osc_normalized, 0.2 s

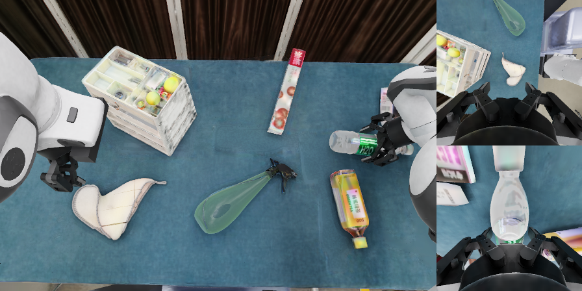R 499 -432 29, 2 36 -93, -100 8 2, 85. L 329 241 326, 0 1 -100, -100 4 0, 85. Camera 164 -11 855, 36 1 -93, 5 -100 1

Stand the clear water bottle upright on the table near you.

[-0.002, 0.001, 0.000, 0.000, 0.000, 0.000, -0.18, 0.000, 0.000, 0.000, 0.000, 0.000, 0.000, -1.00]
